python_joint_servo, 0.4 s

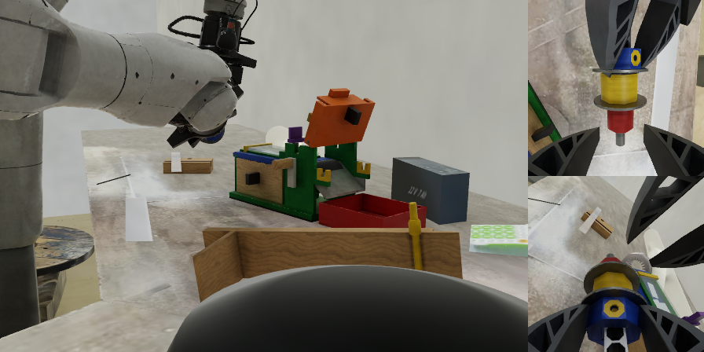R joints 47 3 -61 -131 35 -11 27, 343 -80 178, 33 89 -31, 80 -9 59, 36. L joints 128 89 -135 -80 -78 39 -77, 357 -19 222, -18 -1 -98, -98 9 18, 45. Camera 49 -1060 294, 37 91 -19, 93 -37 0
right.servo_j([0.821, 0.059, -1.066, -2.295, 0.613, -0.187, 0.476])
right.gripper.move(0.036)
left.servo_j([2.228, 1.554, -2.363, -1.402, -1.362, 0.685, -1.344])
left.gripper.move(0.045)

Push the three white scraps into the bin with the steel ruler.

right.gripper.move(0.023)
left.servo_j([2.224, 1.503, -2.316, -1.409, -1.310, 0.630, -1.325])
left.gripper.move(0.046)
